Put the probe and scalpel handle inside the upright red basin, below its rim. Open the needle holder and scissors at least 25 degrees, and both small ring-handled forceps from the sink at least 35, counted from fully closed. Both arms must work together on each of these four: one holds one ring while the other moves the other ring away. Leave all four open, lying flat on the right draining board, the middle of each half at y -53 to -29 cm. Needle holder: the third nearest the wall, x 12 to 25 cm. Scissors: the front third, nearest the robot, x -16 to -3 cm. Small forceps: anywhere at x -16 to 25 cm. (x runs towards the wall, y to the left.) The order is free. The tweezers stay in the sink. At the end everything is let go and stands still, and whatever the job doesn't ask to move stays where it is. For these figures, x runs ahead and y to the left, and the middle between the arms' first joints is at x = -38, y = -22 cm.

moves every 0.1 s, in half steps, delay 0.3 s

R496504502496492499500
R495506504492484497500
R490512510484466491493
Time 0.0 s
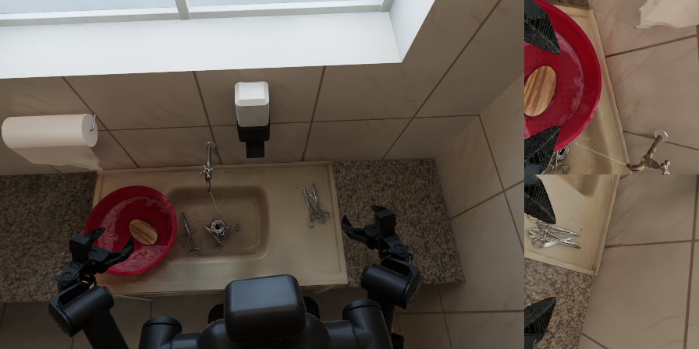C568 R582781339475558577594498533095e582771220 L387784321522558578596502471095e418768207

R485518514476450485493
R489520519473438476487
R489520522474434471490
R492522521476434468487
R490524520479434468491
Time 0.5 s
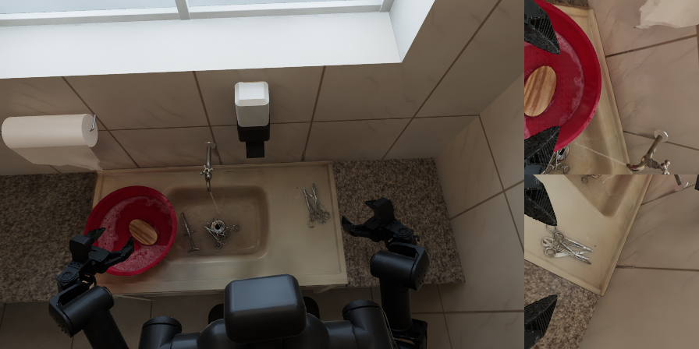C568 R578785340459570558581499558090e599765230 L387784321522558578596502471095e418768207

R490524520483432466488
R491522523487432463491
R491518526491434461488
R489516529496434460491
R484516533503434465487
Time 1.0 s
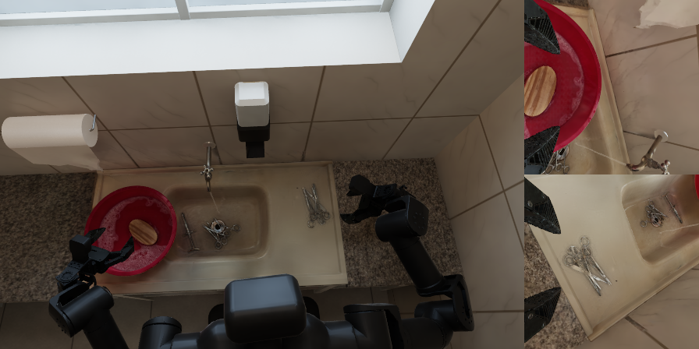C568 R573793343458589515532499595073e621745254 L387784321522558578596502471095e418768207

R479520532505434469491e475476568
R475524531508432471487e476480561
R478522534510430473490
R474526536512430477486
R473530537513430482490
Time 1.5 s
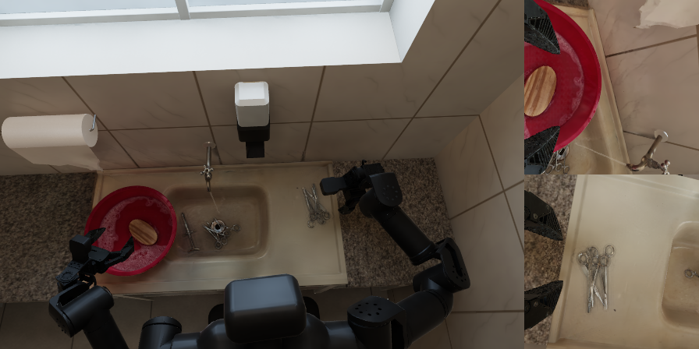C568 R570799348486599497472499596057e618736274 L387784321522558578596502471095e418768207

R472532539515428486486
R474532540514430488490
R471534541514428491485
R468534544514428495489
R471534543512428497485
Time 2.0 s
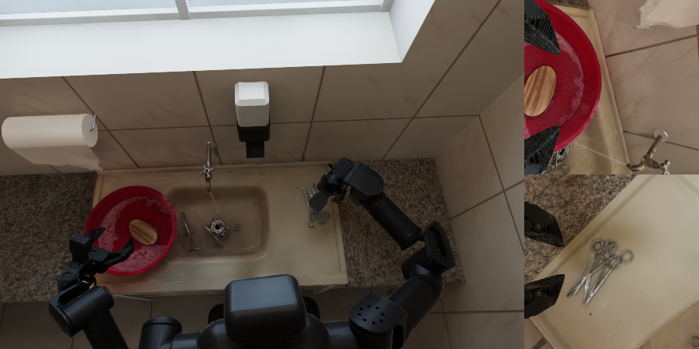C568 R565808356504600507419499559039e611735284 L387784321522558578596502471095e418768207

R470532545514428498490
R470532542513432499486
R472534539513436499490
R480538525507458500492
R487544511503478500500
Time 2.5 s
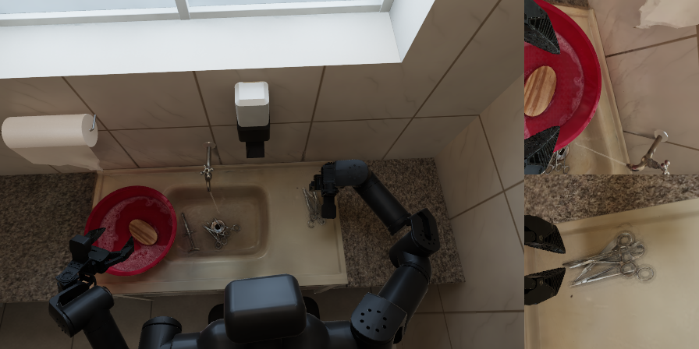C568 R558818367498598521400499496020e603732293 L387784321522558578596502471095e418768207

R493538503500492500500
R497528498
R497514498
R497506498
R496502499
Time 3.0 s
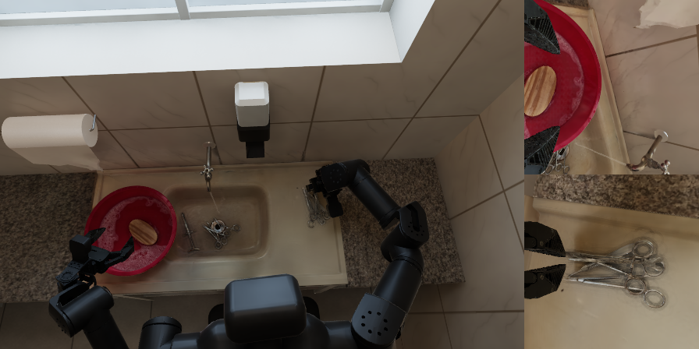C568 R555827372492597525405500470012e598731297 L387784321522558578596502471095e418768207

hold
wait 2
R500504500
R503508500
R503512500
R501514498
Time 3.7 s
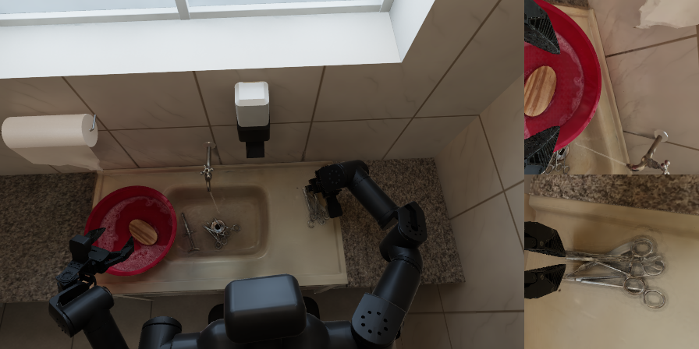C568 R554828371492597524405500470012e597732298 L387784321522558578596502471095e418768207

R501514498
R501510498
R501510498
R501512498
R502512497
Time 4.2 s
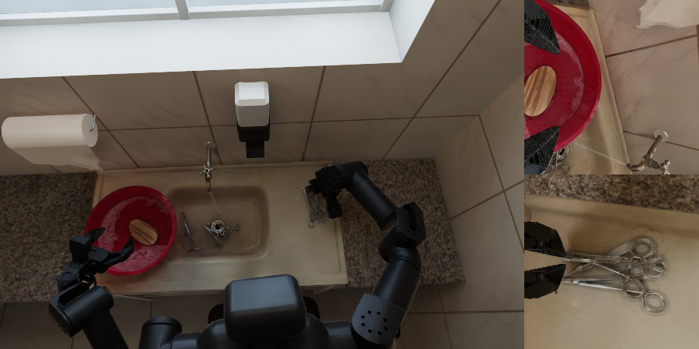C568 R555831372492597525405500470012e597733298 L387784321522558578596502471095e418768207

R502510497
R501508498500502500500
R500508500
R500508500
R498506499
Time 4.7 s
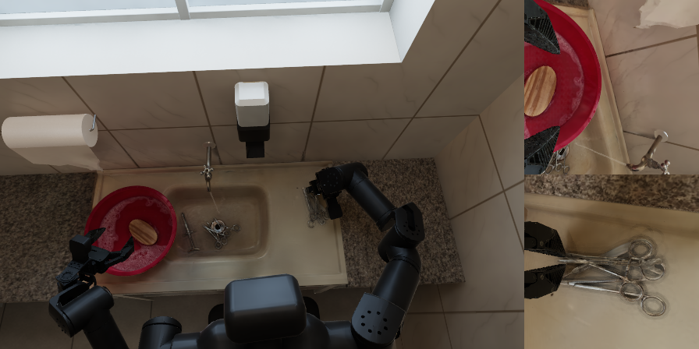C568 R555833372492597525405500470012e596733297 L387784321522558578596502471095e418768207

R500500500
hold
hold
hold
R500500500500500500488 L510502500496508502500
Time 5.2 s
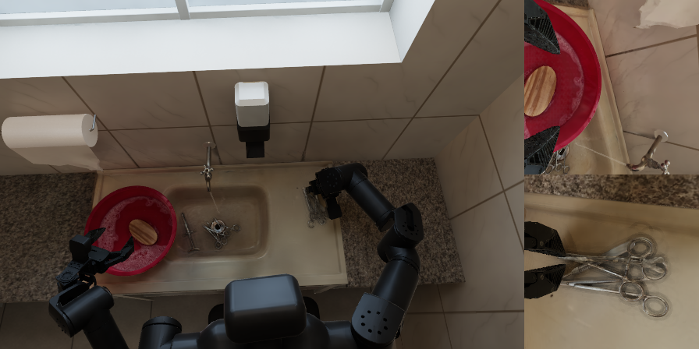C568 R555833372492597525404500471012e596734297 L387784321522558578596502471095e418768207

R500500500500500500488 L520504500493514503500
R500500500500500500493 L547512499486532509492
L570518499479548515492
L583520498475558521486
L587524496475562524489
R500494500 L591524497479564529485
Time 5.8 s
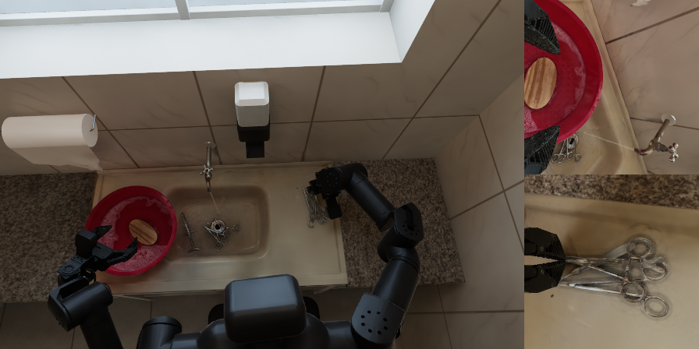C568 R555833372492597525404500471001e596734297 L393785321532564570590503456093e411764207

R500486500 L591524497483564530490
R495470496 L593520498489566532486
R491454499500500503499 L590520498491566533490
R464454481497502515499 L593520498498566533487
R442460464494502523499 L593518501505564533491
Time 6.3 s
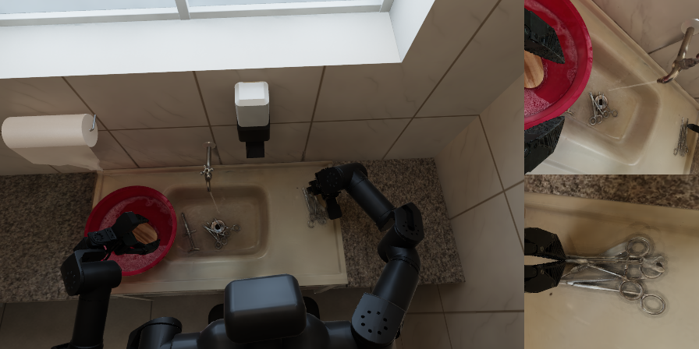C568 R555832371492597524404500470001e596733297 L415790320543583535552509415074e392750216

R422470444493502527499 L599518500513562529488
R412476434491504530499 L602516499520560524491
R409480427491504533499 L607520498527558517488
R411480429491502533499 L609520499532558511492
R414482428491502530499 L614524496535558503489
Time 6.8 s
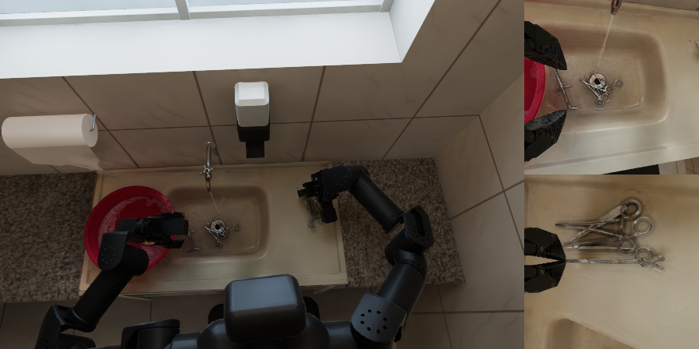C568 R540823362476595519406482472001e601733294 L438795320531593518495520402057e384740231

R411480431492504531499 L615524494537556497493
R426484442493502527499 L617526491537554487490
R441488448494502523499 L616528493535554479493
R462490470497502515499e503522475 L612534492531554473491
R475492480499502509499e501518481 L612532495532554469494
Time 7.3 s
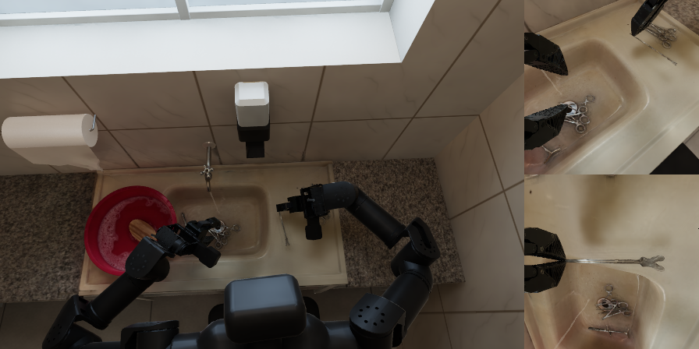C568 R517817345451586513414454477001e606739286 L466799321539587532449549429043e386744235

R489496495 L609530499528550468492
R497498498 L603530500522548469494
R500496503 L583528508514532478495
R499496504 L561530514505514489500
R499496504 L542520510502506497500
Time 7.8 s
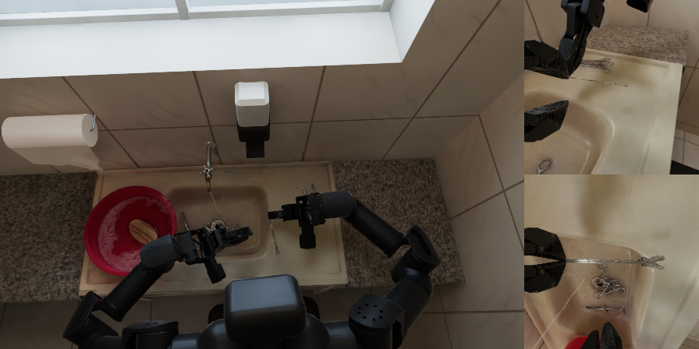C568 R510816338443581512419446479001e607743282 L496806319574561527443579477032e394752239

L526514504
L509506504
L504502501
hold
hold
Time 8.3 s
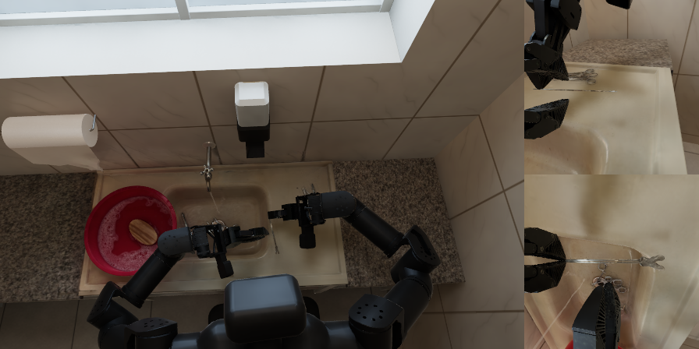C568 R509815339443581512419446479001e607743282 L508811321581555521447584487029e403759247

hold
L504502501
L509506501
L516510504
L521514508
L523514509
L523516509
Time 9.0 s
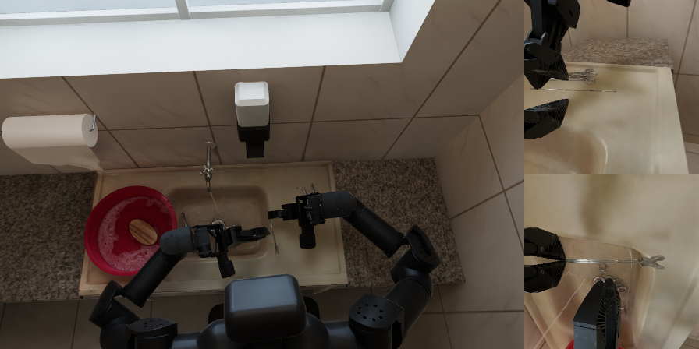C568 R509815339443581512419446479001e607743282 L510812322581555521447584487029e404760248

L520512507
L514508505
L506502505500498500471
L503500502500498500471
L500500500500500500480
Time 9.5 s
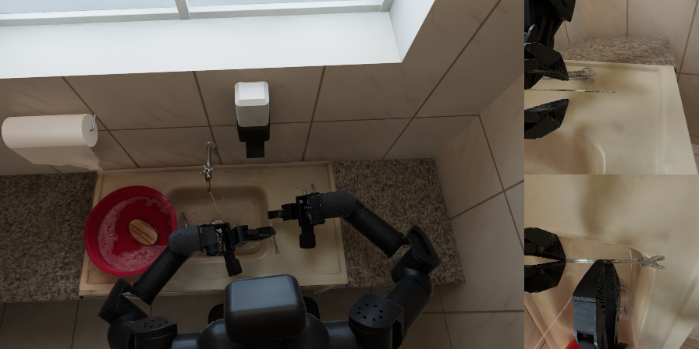C568 R509815339443581512419446479001e607743282 L514816323581555521447584487029e408762250

hold
hold
hold
hold
hold
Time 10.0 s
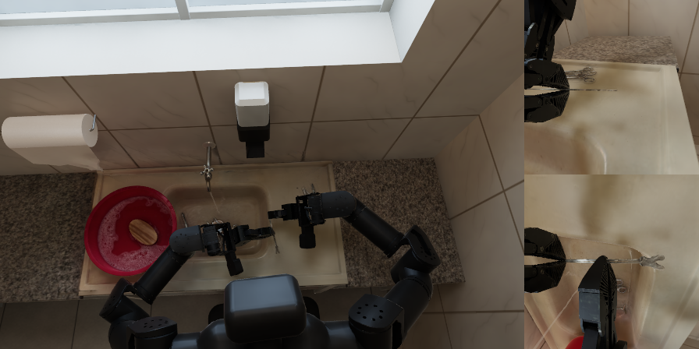C568 R509815339443581512419446479001e607743282 L515816324581555521447583487001e409763250

R500500500500500500525
R500500500500500500525
R500500500500500500521
R500500500500500500509
R506492499 L496494499
R508486499 L490488497
R523474499501496498500 L471476496
R534464497501494498500 L457466494
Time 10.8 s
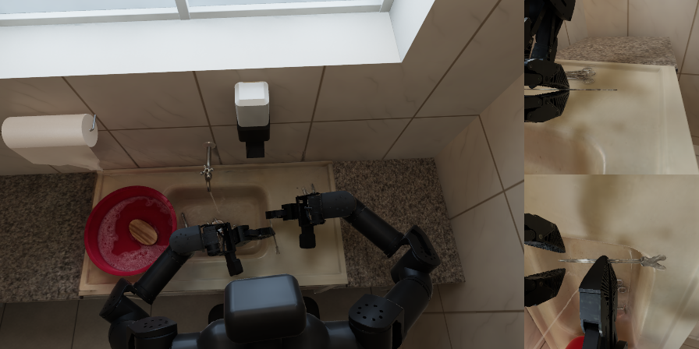C568 R509815338443581512419446479024e607743282 L515816323581555521447584487001e408762250

R551476507504478491500 L432466495497500510499
R565496510504462484500 L415470495496500516499
R571508521507452480500 L392476503497498525499
R570512523510448480500 L382482506495500531499
R568512522512446479506 L378484508494500533499
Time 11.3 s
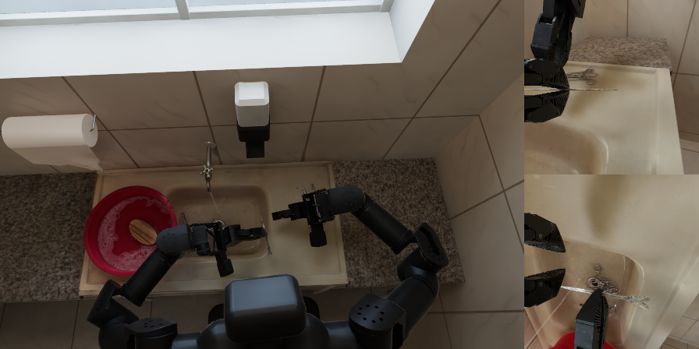C568 R518811336445583505420449469025e610738284 L505809321579558519444581485001e402758248

R566512518514446481506 L376482512494500533499
R568514515514444483506 L375482509495500534499
R573516511516444484500e519442511 L376482512495498534499
R581520511519444484500 L375484509494498533499
R582520512521444485500 L374486510494500533499
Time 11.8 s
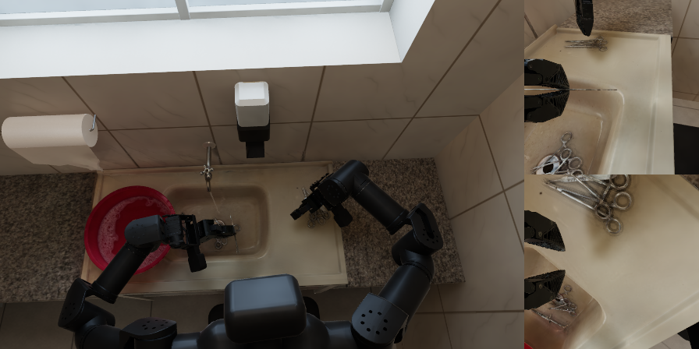C568 R536815341460591491438466429029e605728294 L476805321561578514425563480001e390745248

R582520510521444488500 L374486510493500530499
R581522507521446491500 L377488510496498526499
R581524507522448494506 L374492508495498524499
R580524506520450497506 L376492504495498524499
R560534502512466497505 L374494508496498522499
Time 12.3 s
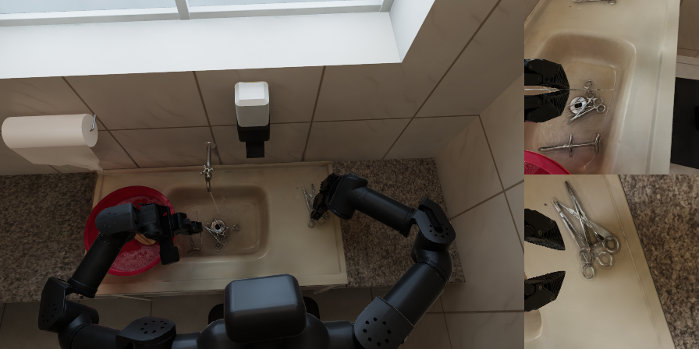C568 R553820344475597492480487403031e612718292 L446802322537592509410539478001e384734250

R542544500507484497500 L376496504496498519499
R515538496501494498500 L373500505494498518499
R508530496 L373502505496498516499
R500514500 L378502506498498513499
R503506500 L379502504498498513499
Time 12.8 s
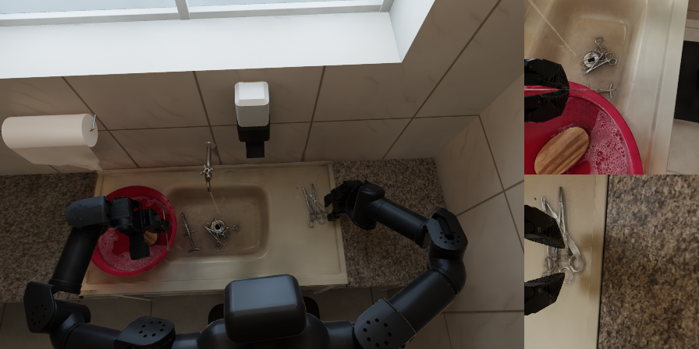C568 R566827346479598498512500401037e618717286 L415801323520598505405520477002e382728251

R503504500 L381498508499496512499
R503504500 L383498509497496510499
R503504500e498490506 L394504510499496509499
Re498488506 L386506504498498513499e496430529
R502498504 L398520501499498512499e502458524
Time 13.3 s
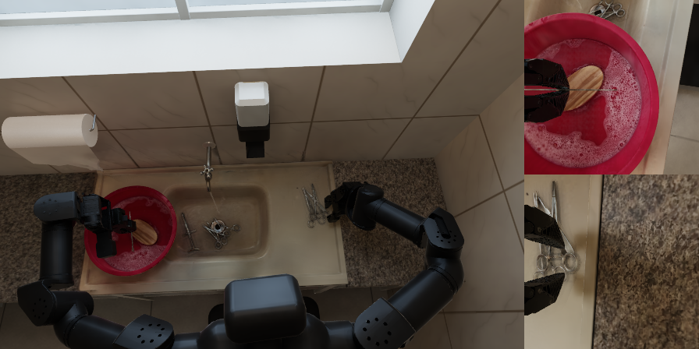C568 R567830346479598497512500401037e617718287 L385803323508600501403508476002e383725257

R499496504 L422532503500500510499
L460550501498500506499
L487564501
L495570496
L496568492
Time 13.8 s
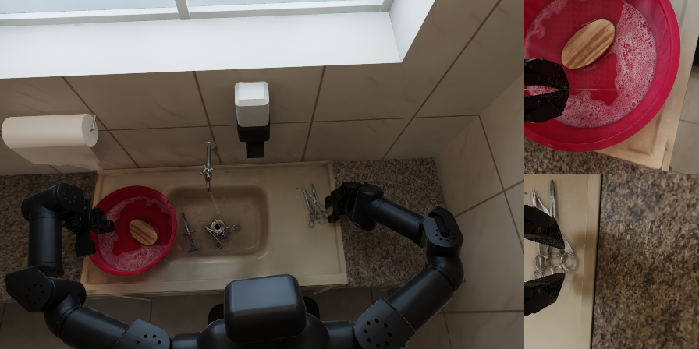C568 R567830346480598497512500401037e617717288 L364809324501600501403501475002e383716263

L499550494
L499532494
L498514496
L498506496e499492502
L497502498e499490502
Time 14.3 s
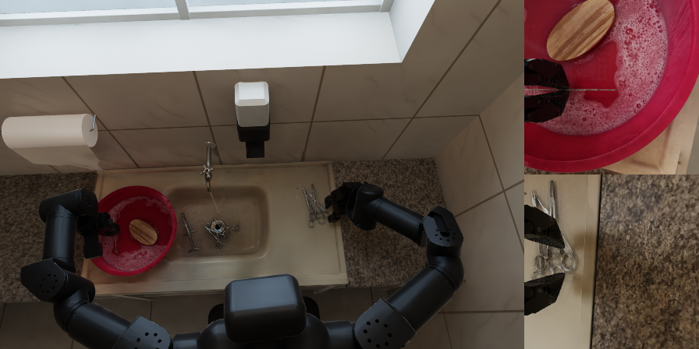C568 R567830346480598497512500401037e617717288 L363823324500600500403500475002e386721266

L488498496
L491498499
L493500500
hold
hold
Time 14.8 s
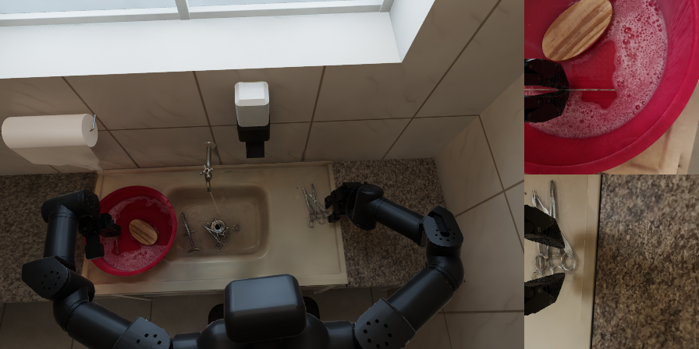C568 R567830346480598497512500401037e617717288 L364824324501600500403500475002e386720267

hold
hold
hold
R501506498 L500504500
R501510498 L500508500
